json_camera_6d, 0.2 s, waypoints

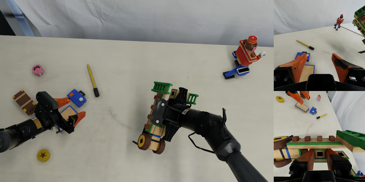R 83 63 869, -43 -9 90, 33 -94 6, 31. L -221 59 953, 67 -35 65, 71 54 -44, 81. Camera 989, 0 -46 -89
{"right": {"position": [0.083, 0.063, 0.869], "rotation": [-0.840, -0.321, -0.438, 0.327, -0.943, 0.064], "gripper": 0.031}, "left": {"position": [-0.221, 0.059, 0.953], "rotation": [0.201, -0.765, -0.612, 0.712, 0.543, -0.445], "gripper": 0.081}}

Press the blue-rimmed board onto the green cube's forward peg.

{"right": {"position": [0.083, 0.063, 0.869], "rotation": [-0.840, -0.320, -0.438, 0.326, -0.943, 0.065], "gripper": 0.000}, "left": {"position": [-0.257, 0.078, 0.972], "rotation": [0.260, -0.756, -0.600, 0.721, 0.566, -0.400], "gripper": 0.081}}
